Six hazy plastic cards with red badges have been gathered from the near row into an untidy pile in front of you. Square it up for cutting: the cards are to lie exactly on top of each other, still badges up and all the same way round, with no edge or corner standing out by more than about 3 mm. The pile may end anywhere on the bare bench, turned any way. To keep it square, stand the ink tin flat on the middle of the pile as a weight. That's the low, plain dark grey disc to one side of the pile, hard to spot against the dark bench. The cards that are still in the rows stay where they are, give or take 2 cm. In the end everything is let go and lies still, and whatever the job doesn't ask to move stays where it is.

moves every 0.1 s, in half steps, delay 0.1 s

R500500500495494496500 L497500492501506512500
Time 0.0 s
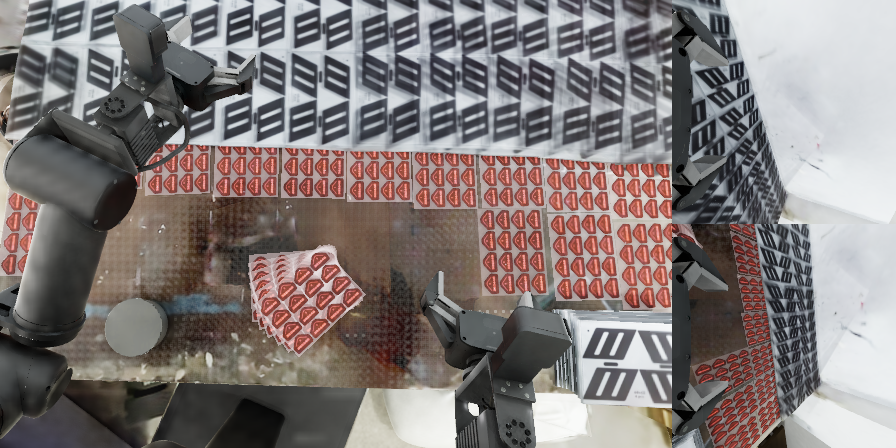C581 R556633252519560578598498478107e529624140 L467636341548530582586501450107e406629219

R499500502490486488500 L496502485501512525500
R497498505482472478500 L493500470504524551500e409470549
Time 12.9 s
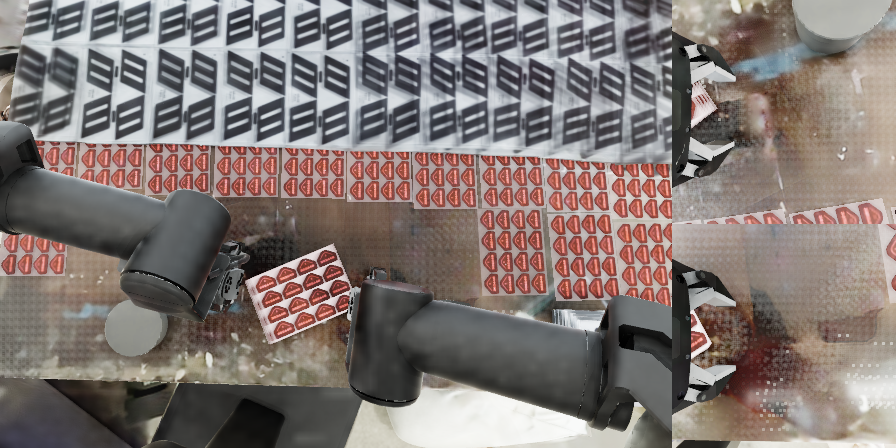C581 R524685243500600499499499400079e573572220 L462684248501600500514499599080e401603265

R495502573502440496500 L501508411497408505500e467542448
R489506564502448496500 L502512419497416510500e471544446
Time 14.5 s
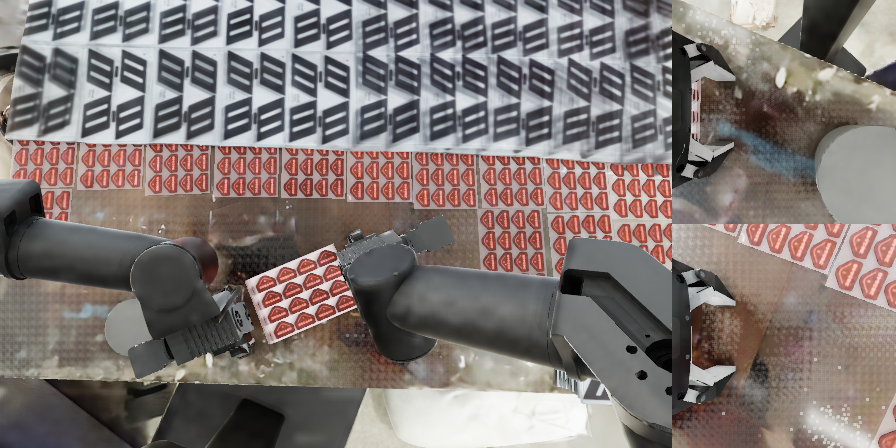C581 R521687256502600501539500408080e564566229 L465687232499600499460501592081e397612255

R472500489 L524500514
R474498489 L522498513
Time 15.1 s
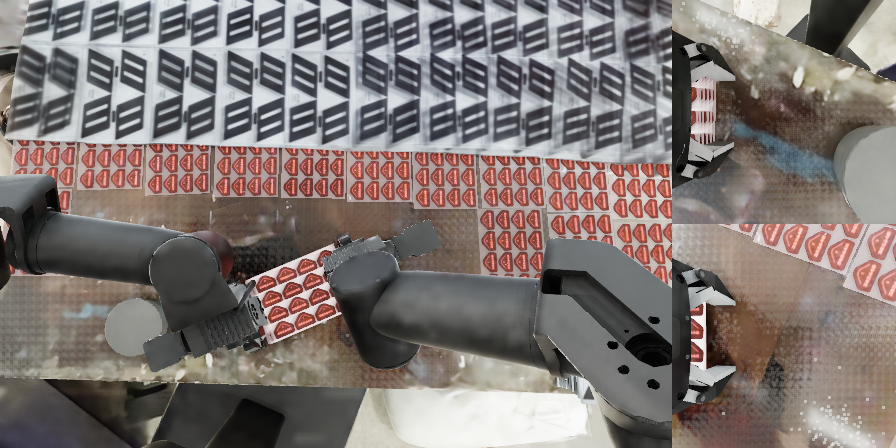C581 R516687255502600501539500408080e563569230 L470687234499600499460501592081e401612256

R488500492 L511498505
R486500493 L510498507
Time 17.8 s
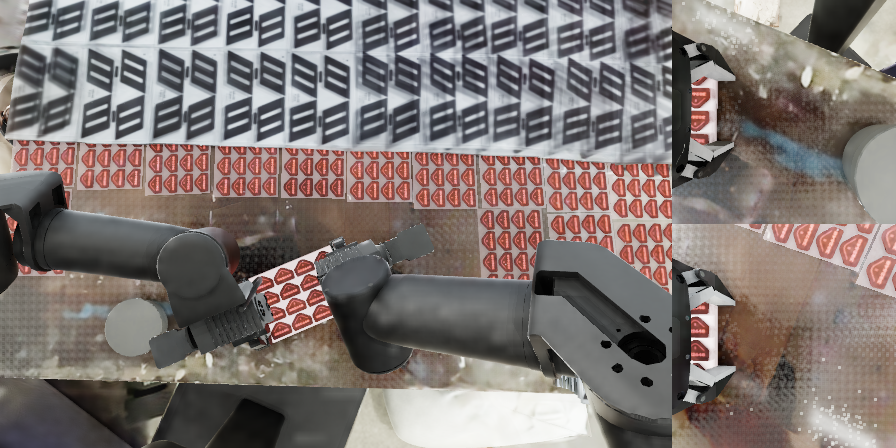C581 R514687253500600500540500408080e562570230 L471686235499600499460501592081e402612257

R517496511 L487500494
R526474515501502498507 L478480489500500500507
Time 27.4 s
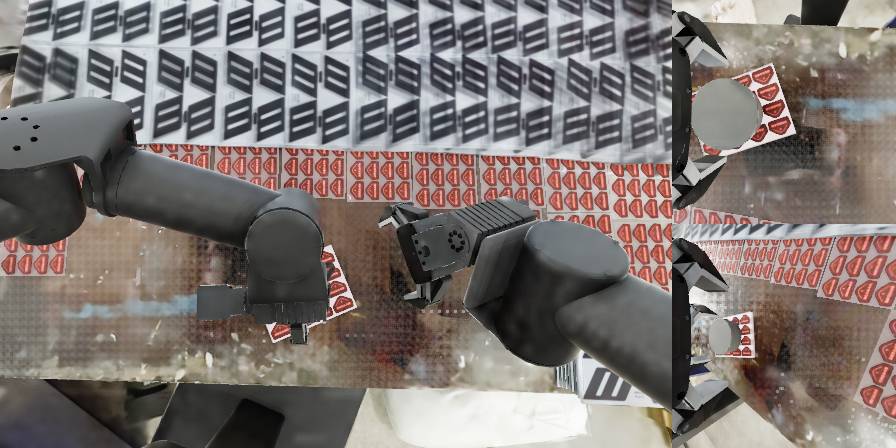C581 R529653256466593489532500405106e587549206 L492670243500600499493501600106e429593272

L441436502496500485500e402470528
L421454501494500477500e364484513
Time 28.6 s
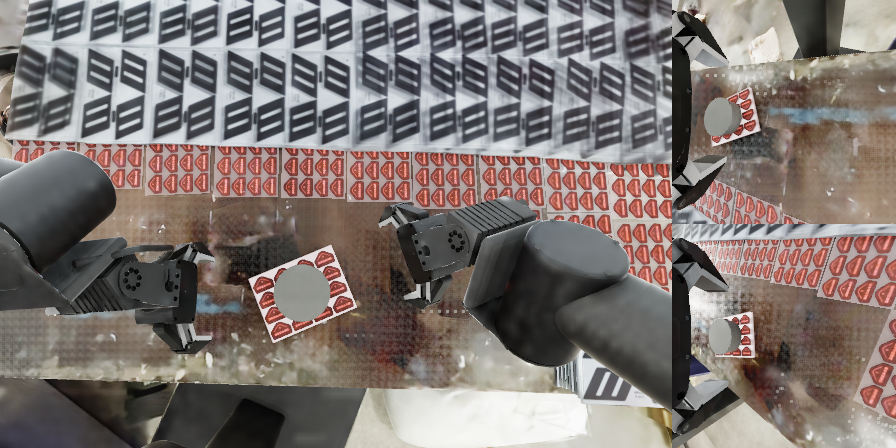C581 R529653256466593489532500405106e587549206 L462653242529595489495513599106e378584267

hold
hold
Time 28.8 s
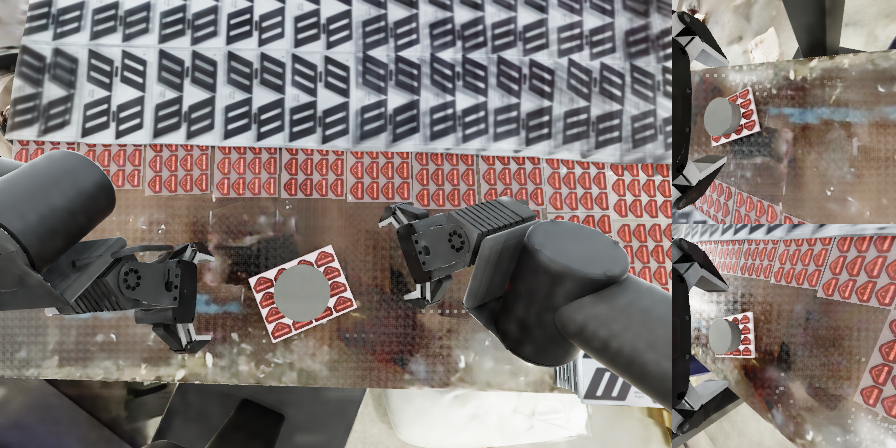C581 R529653256466593489532500405106e587549206 L462653242529595489495513599106e378584267

hold
hold
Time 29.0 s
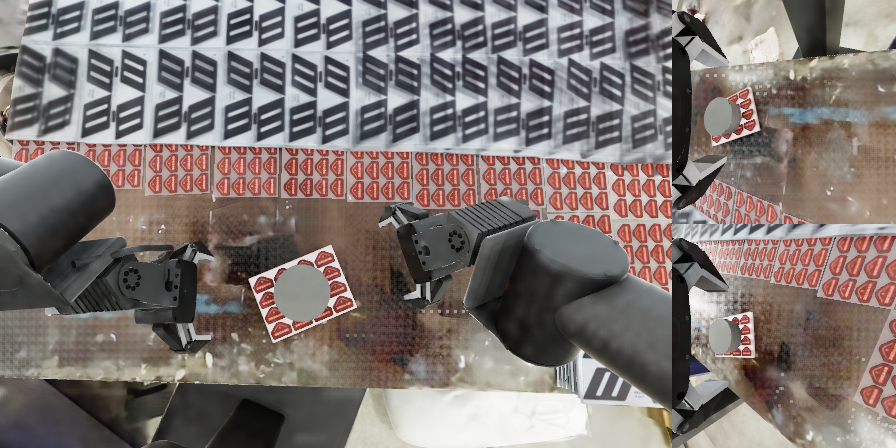C581 R529653256466593489532500405106e587549206 L462653242529595489495513599106e378584267

hold
hold
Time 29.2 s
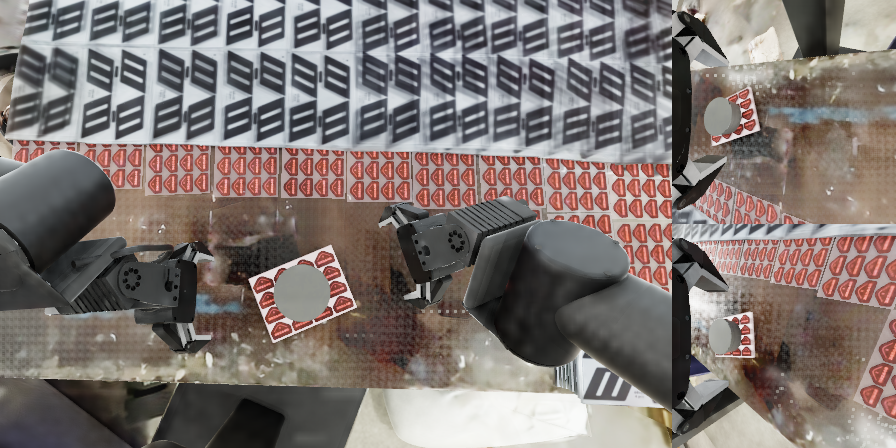C581 R529653256466593489532500405106e587549206 L462653242529595489495513599106e378584267

hold
hold
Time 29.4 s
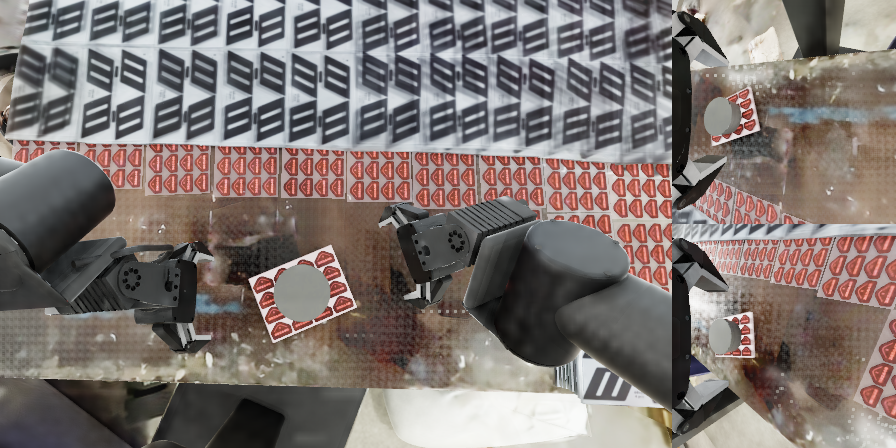C581 R529653256466593489532500405106e587549206 L462653242529595489495513599106e378584267

hold
hold
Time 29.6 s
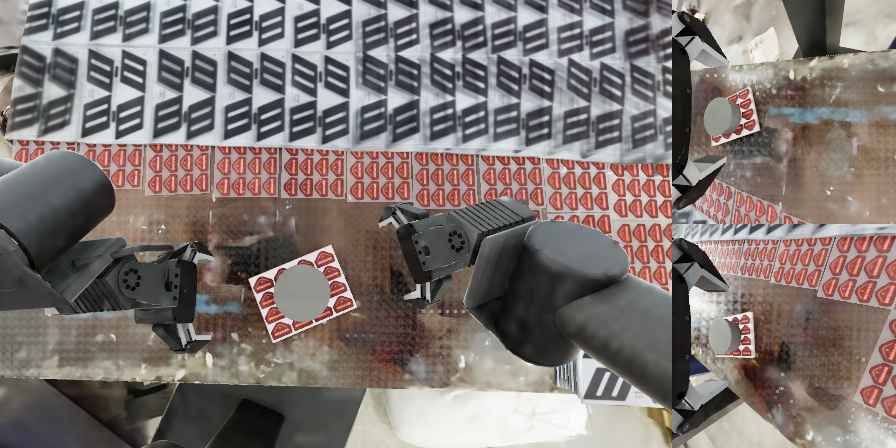C581 R529653256466593489532500405106e587549206 L462653242529595489495513599106e378584267

hold
hold
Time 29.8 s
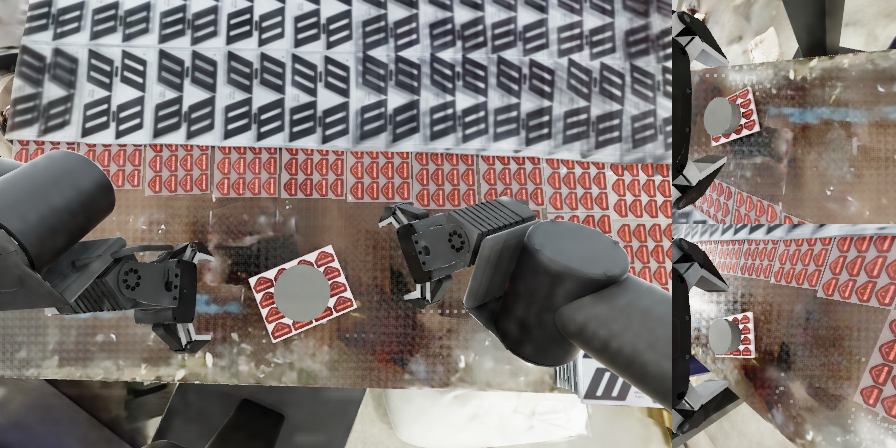C581 R529653256466593489532500405106e587549206 L462653242529595489495513599106e378584267

done
